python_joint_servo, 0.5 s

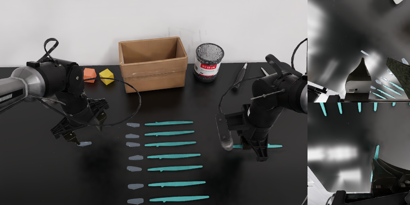R joints 19 103 -61 -2 51 -69, 303 -209 43, 0 -7 -100, 100 1 0, 6. L joints -18 109 -70 1 56 -54, 338 206 51, 0 0 -100, 62 -78 0, 60. Camera 22 29 593, 61 0 -79, -1 -100 -1
right.servo_j([0.338, 1.803, -1.056, -0.043, 0.882, -1.205])
right.gripper.move(0.006)
left.servo_j([-0.315, 1.903, -1.230, 0.019, 0.978, -0.934])
left.gripper.move(0.060)

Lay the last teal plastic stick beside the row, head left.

right.servo_j([0.355, 1.819, -1.117, -0.034, 0.923, -1.061])
right.gripper.move(0.000)
left.servo_j([-0.275, 1.862, -1.171, 0.019, 0.957, -0.754])
